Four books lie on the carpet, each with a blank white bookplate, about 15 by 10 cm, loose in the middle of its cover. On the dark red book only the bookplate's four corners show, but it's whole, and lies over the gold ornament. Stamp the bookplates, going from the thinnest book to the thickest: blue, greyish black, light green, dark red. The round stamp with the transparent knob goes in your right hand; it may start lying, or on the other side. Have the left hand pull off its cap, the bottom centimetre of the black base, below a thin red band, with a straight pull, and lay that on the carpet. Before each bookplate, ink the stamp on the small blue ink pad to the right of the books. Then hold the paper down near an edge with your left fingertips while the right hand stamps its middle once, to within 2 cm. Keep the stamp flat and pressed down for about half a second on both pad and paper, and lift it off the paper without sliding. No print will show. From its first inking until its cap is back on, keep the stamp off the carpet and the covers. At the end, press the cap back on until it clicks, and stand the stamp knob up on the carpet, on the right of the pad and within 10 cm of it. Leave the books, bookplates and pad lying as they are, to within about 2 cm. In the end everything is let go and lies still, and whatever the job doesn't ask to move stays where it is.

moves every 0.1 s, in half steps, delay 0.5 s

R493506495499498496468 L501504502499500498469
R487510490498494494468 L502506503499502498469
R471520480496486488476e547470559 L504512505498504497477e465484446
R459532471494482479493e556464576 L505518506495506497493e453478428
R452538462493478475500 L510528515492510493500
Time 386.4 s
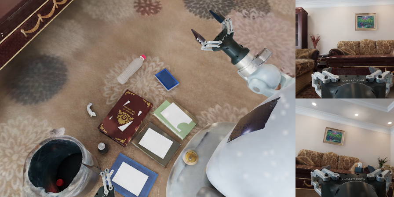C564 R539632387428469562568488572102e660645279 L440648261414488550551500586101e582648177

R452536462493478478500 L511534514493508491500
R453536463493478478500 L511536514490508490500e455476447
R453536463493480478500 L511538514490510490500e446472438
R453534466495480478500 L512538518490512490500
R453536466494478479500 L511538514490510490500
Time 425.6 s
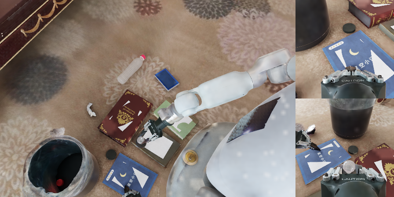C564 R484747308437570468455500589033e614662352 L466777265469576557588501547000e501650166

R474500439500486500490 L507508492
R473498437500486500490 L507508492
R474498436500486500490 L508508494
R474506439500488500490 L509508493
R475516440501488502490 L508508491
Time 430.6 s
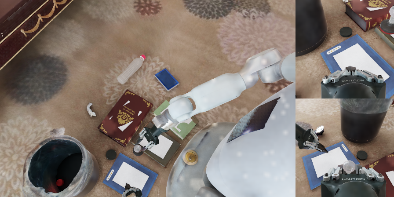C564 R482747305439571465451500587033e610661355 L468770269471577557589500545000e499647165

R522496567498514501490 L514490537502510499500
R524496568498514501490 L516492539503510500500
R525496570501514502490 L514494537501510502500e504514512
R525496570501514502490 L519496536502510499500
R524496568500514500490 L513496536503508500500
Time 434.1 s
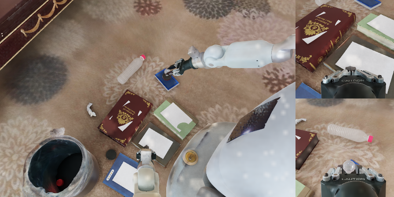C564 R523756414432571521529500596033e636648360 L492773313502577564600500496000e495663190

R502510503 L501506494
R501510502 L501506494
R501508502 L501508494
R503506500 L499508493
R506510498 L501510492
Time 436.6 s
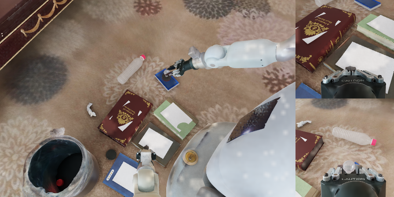C564 R521749406432571518525500597033e640644360 L492773313502576565600500496000e495663190

R482494430500484500490e506508488 L501508492
R485496430498484501490e504510486 L501508492
R482494430498484501490 L501508492
R484494431500484503490 L501508492
R481496428500484503490 L501508492
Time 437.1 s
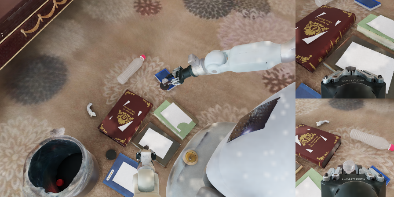C564 R517747389430570508511500599033e642643360 L492773313502576565600500496000e495663190

R481496428498484501490 L501508492
R483494427498484501490 L501508492
R479492432500484503490 L501508492
R479492429498484501490 L501508492
R479492429500484500490 L501508492
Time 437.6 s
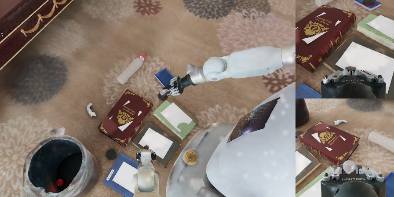C564 R514748372429570499497499600033e642645358 L492773313502576565600500496000e495663190

R478492431501484502490 L501508492
R479492429500486503490 L501508492
R482494430498486501490 L501508492
R482494430498484501490 L501508492
R479492432500484503490 L501508492
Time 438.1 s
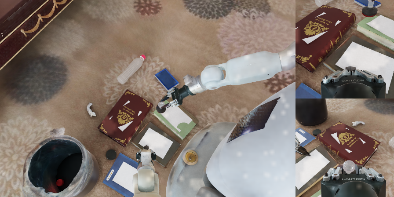C564 R510748354431571489484500599033e640647357 L492773313502576565600500496000e495663190

R479492432498484501490e486520486 L501508492
R482494430498484501490e485522484 L501508492
R479492432500486503490 L501508492
R485500430500484500490 L501510492
R481502431498484501490 L501510492
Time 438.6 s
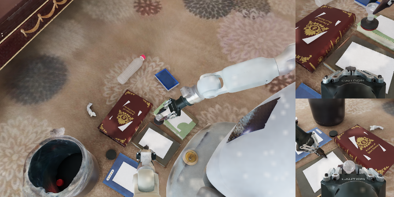C564 R507748337432571480471500596033e637650356 L492773313502576565600500496000e495663190

R485522446498488501490 L501508492
R493540459500490500490 L501508492
R498532478 L501508492
R498528494 L501508492
R497528502 L501508492
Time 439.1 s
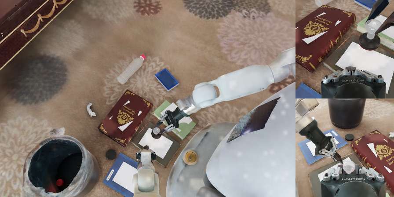C564 R503748319436570470458500591033e633655353 L492773313502576565600500496000e495663190

R501532502 L501508492
R501524502 L501508492
R498514501 L501508492
R499508506 L501508492
R502508506 L501508492
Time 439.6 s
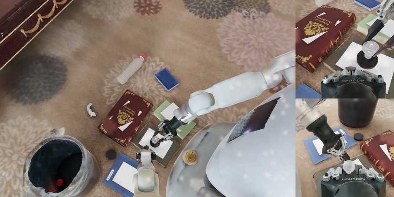C564 R502757313437571467454500589033e628659350 L492773313502576565600500496000e495663190

R505508506 L501508492
R507508505 L501508492
R508510507 L501508492
R511512507 L501508492
R511510507 L501508492
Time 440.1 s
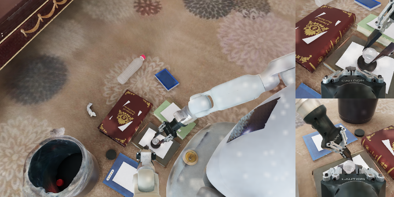C564 R503761314437571467454500589033e627660349 L492773313502576565600500496000e495663190

R511510507 L501508492
R509510505 L501508492
R509510505 L501508492
R509510505 L501508492
R511510507 L501508492
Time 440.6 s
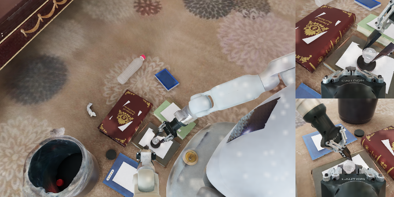C564 R503762314436569466453500588033e627660349 L492773313502576565600500496000e495663190

R511510507 L501508492
R509510505 L501508492
R501500502 L501508492
R493490498 L501508492
R495462507 L501508492
R497436515 L501508492
R495432519 L501508492
R501444533500506503490 L499508493
R506452549500510503490 L501506494
R507472541501508502490 L501506494
R507484543500508500490 L500498500
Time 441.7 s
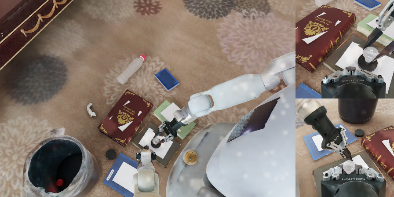C564 R503756315438571467454500589033e629659351 L492773313502576565600500496000e495663190

R512490554497512500490 L501492507
R516494577500516500490 L506476513
R516498577501516502490 L511462520
R516498574501516502490e523490494 L518456529504506499500
R516498577500518500490e522490493 L520464528504508499500
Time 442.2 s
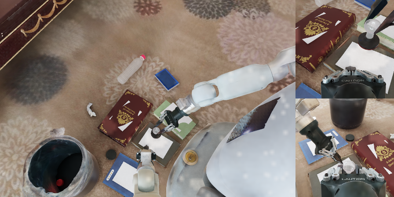C564 R504747323435570471459500591033e634653354 L492773313502576564600500496000e495663190

R514498576500518500490 L521474529504510502500
R516498577501516502490 L531480532506514501500
R516498577501516502490 L534486537504514499500
R518498577502516499490 L530490535504514499500
R516498577500516500490 L530494535504514499500
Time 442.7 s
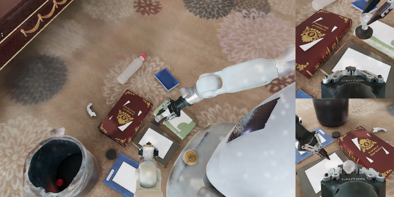C564 R507747342432570480473501596033e638650355 L496767317505577564600500493000e494663191

R516498577500516500490 L529498533504514499500
R516498577500516500490 L530496535504514499500
R516496577503516500490 L529498533504514499500
R517496579503518500490 L529498533504514499500
R517498576500518500490e505502493 L531498532504514499500
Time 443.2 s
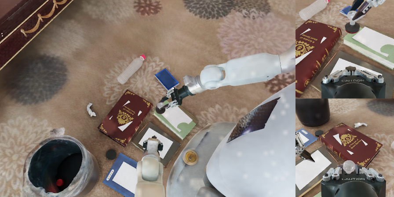C564 R511747360429570490487500599033e641648355 L504765324513575565598499481000e492664196

R516498577500516500490e502504493 L531496532506516501500e505510529
R514498576500516500490 L529496533506516501500e505510529
R514498576500516500490 L527496534504512499500
R514498576501516502490 L526498533504512499500
R512494580501518502490 L531498532504514499500
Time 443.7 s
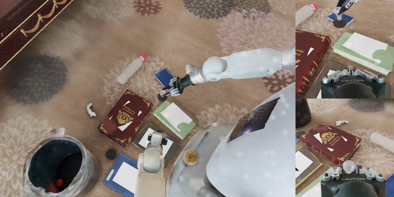C564 R515747378429571501501500600033e643646356 L513764332522572566595499469000e492666203

R511494578501518502490 L528500532504516499500
R510498577501516502490 L529502533504516499500
R513504577501516502490 L528506532504514499500
R511524565500514500490 L523518525503512500500
R508536555501512502490 L514528517503508500500
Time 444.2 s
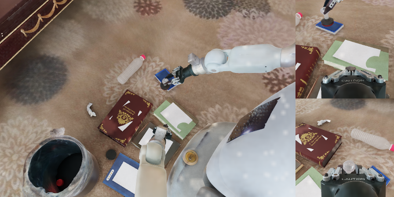C564 R519748396430571511515500599033e642647355 L522764340531570565590499457000e492668211

R504526530501506502490 L505520509
R504530515 L496516498
R499532508 L495512497
R501536507 L495512497
R502526506498502501490 L498508497
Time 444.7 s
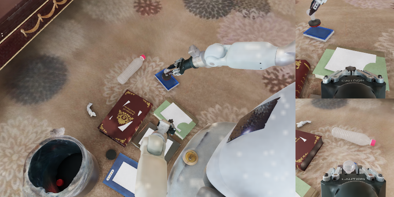C564 R522752413432570520528500596033e638650355 L529767347539567563585500447000e493669220

R502518506 L499506498
R502514503 L498506497
R501512502 L496506495
R501508502 L498508494
R500508503 L498508494
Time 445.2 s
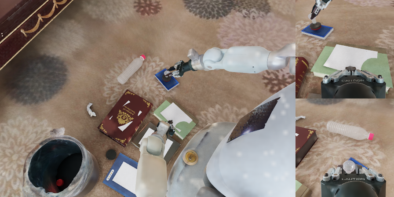C564 R523761414432571520529500596033e634654354 L528770346539567563585500447000e494670222

R500504503 L497508492
R503506500 L497510492
R506510498 L495512491
R506510498 L495512491
R506508498 L495510491
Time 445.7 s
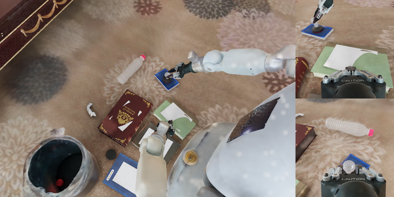C564 R524764414432570521529500596033e632655353 L528770346540566564585500447000e494670222

R506508498 L495510491
R506508498 L497510492
R506508498 L497510492
R506508498 L495510491
R508508497 L495510491
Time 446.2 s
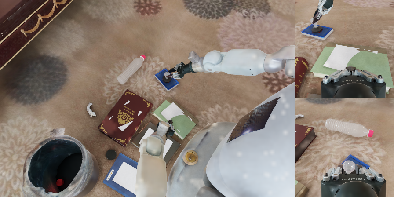C564 R524764414431569521529500596033e632655353 L528771346540566564585500447000e494670222

R508508497 L497510492
R500498500 L497510492
R491488502 L497510492
R493458491 L495510491
R494432479500496500490 L495510491
R497432461501490502490 L497510492
R498448446502488503490 L497510492
R502472432500486503490 L495510491
R504484428498484501490 L495510491
R504490431501482502490 L497510492
